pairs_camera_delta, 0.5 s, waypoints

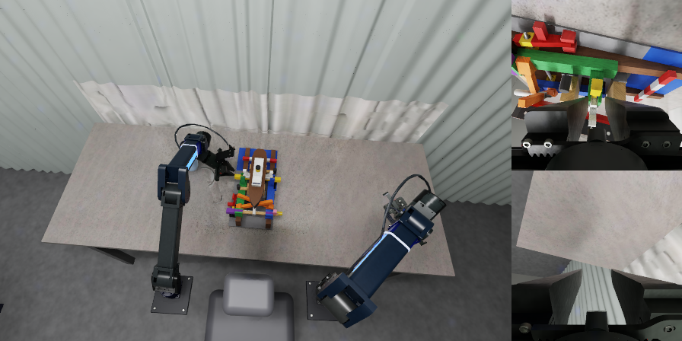R 457 144 872, 35 7 93, -49 -84 24, 37. L -103 8 1189, 70 44 55, -1 -77 63, 22. Camera 1173, 0 -47 -88

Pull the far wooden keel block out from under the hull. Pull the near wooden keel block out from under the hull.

R: position x=-34 y=-109 z=+66 rotation rx=+3.0 ry=-17.0 rz=+13.3 grip=+1 | L: position x=-9 y=-5 z=-2 rotation rx=-24.2 ry=-20.1 rz=-23.3 grip=+18
